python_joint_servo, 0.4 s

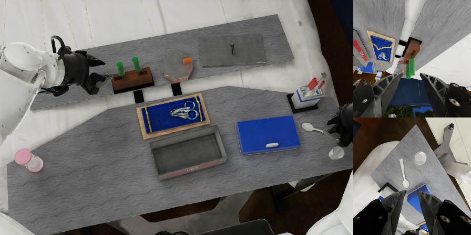R joints 50 -75 -131 -111 -74 27 -34, 301 -405 240, 15 18 -97, -74 68 1, 32. L joints 154 52 -125 -69 88 -5 47, 562 148 313, 29 -65 -70, 92 40 1, 42. Camera 72 65 1143, 35 -8 -93, -22 -98 0
right.servo_j([0.866, -1.315, -2.294, -1.939, -1.293, 0.470, -0.590])
right.gripper.move(0.032)
left.servo_j([2.684, 0.909, -2.174, -1.213, 1.543, -0.080, 0.821])
left.gripper.move(0.042)

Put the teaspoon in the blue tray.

right.servo_j([0.799, -1.223, -2.325, -1.793, -1.434, 0.602, -0.607])
right.gripper.move(0.031)
